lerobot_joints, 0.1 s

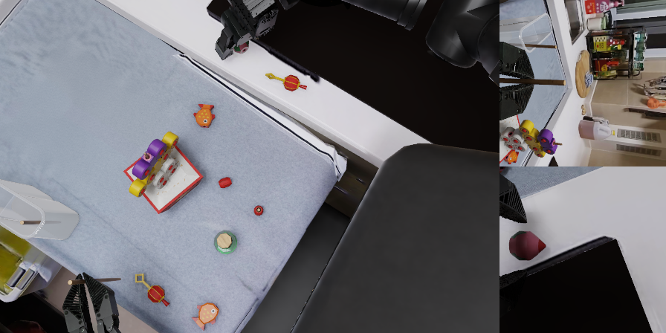R joints -23 -38 18 -80 -109 57 -71, 443 -347 79, 16 -10 -98, -39 -92 3, 58. L joints 41 27 8 -128 20 1 -24, 369 177 259, 81 -56 -18, -57 -82 -1, 5. Camera 176 27 926, 12 -19 -97, -84 -55 0
{"right_j1.pos": -22.6, "right_j2.pos": -38.2, "right_j3.pos": 18.4, "right_j4.pos": -80.3, "right_j5.pos": -108.7, "right_j6.pos": 57.0, "right_j7.pos": -70.8, "right_grip.pos": 62, "left_j1.pos": 41.1, "left_j2.pos": 27.2, "left_j3.pos": 7.7, "left_j4.pos": -128.1, "left_j5.pos": 19.7, "left_j6.pos": 0.7, "left_j7.pos": -23.7, "left_grip.pos": 5}

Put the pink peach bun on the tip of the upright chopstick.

{"right_j1.pos": -22.6, "right_j2.pos": -38.2, "right_j3.pos": 18.4, "right_j4.pos": -80.3, "right_j5.pos": -108.7, "right_j6.pos": 57.0, "right_j7.pos": -70.8, "right_grip.pos": 57, "left_j1.pos": 41.1, "left_j2.pos": 27.2, "left_j3.pos": 7.7, "left_j4.pos": -128.1, "left_j5.pos": 19.7, "left_j6.pos": 0.7, "left_j7.pos": -23.7, "left_grip.pos": 0}
